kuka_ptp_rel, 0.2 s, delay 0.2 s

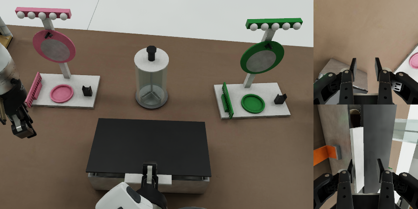R joints 2 -19 69 -144 -55 142 25, 274 29 131, 77 3 -64, 64 3 77, 40. L joints -4 -38 -13 -151 -8 115 -128, 344 330 181, 1 1 -100, 85 52 1, 37. Camera 36 4 733, 59 4 -81, 9 -100 1

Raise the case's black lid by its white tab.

R: PTP_REL {A1 3.21, A2 0.22, A3 -6.22, A4 2.48, A5 6.66, A6 -0.88, A7 -9.53}
R: GRIP(39.8)
L: GRIP(36.4)
